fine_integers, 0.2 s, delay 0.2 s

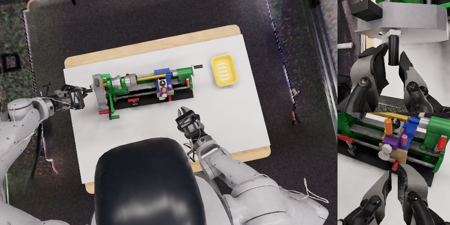R 329 -134 154, 88 32 -34, 34 -94 0, 7. L 474 216 143, 32 -73 -61, -87 2 -49, 13. Camera 155 -49 1361, 14 -3 -99, -20 -98 0
32884,-13378,15398,-23890,-4191,-16731,714,47415,21596,14274,16223,-20831,12625,1252

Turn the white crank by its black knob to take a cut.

32885,-13378,15398,-23896,-4197,-16728,640,46793,21544,13092,16195,-20813,12584,610
